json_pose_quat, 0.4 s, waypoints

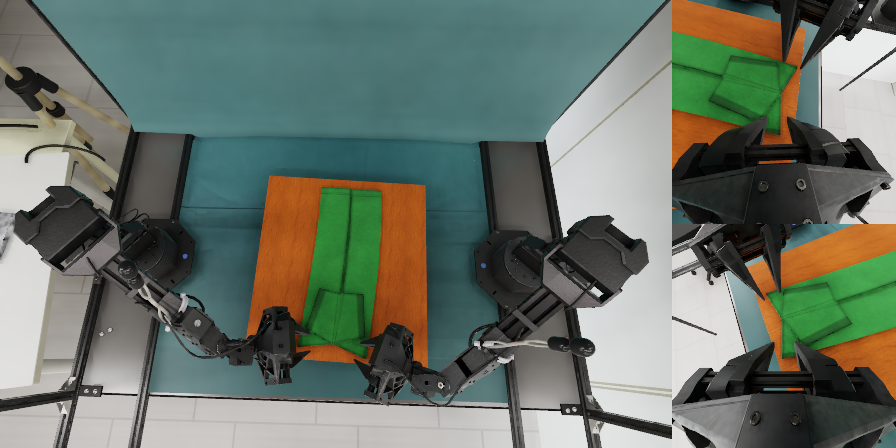R -219 -68 108, 23 70 -67, 92 -38 -8, 30. L -201 54 100, 6 -73 -68, -99 -14 6, 33. Camera -225 -14 959, 33 1 -94, 3 -100 0
{"right": {"position": [-0.219, -0.068, 0.108], "rotation": [0.256, -0.768, -0.496, -0.312], "gripper": 0.030}, "left": {"position": [-0.201, 0.054, 0.100], "rotation": [0.283, 0.701, -0.592, 0.280], "gripper": 0.033}}

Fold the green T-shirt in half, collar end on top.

{"right": {"position": [-0.218, -0.074, 0.101], "rotation": [0.251, -0.765, -0.504, -0.313], "gripper": 0.031}, "left": {"position": [-0.202, 0.059, 0.094], "rotation": [0.277, 0.697, -0.600, 0.279], "gripper": 0.034}}
